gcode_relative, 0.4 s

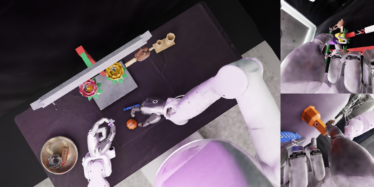R 345 60 74, -10 76 -64, -99 -2 12, 42, tips -55 -68 198, -51 -119 198, -27 -77 97, -7 -80 91, 11 -88 81. L 397 150 240, 10 -98 19, 99 7 -14, 12, tips -45 84 190, -45 105 190, -27 77 97, -6 80 92, 12 87 83. Camera 379 24 1045, 6 -5 -100, -58 -81 0

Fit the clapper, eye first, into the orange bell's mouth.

T1 G91 G1 X-0.4 Y2.4 Z-4.2 A1.2 B-6.5 C4.1 S44.3
T2 G91 G1 X0.0 Y0.0 Z0.0 A0.0 B0.0 C0.0 S0.0
